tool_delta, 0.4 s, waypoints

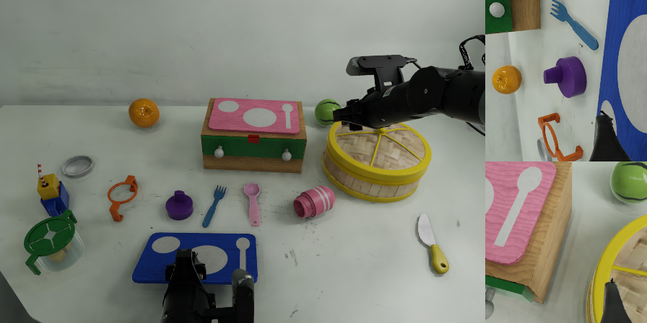R 222 352 518, -16 68 71, 98 2 20, 29. L -79 464 255, -10 45 89, 0 89 -46, 36. Camera 520, 1 67 74, 100 -1 0

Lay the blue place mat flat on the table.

R524465580499499500501 L502505501473501503563
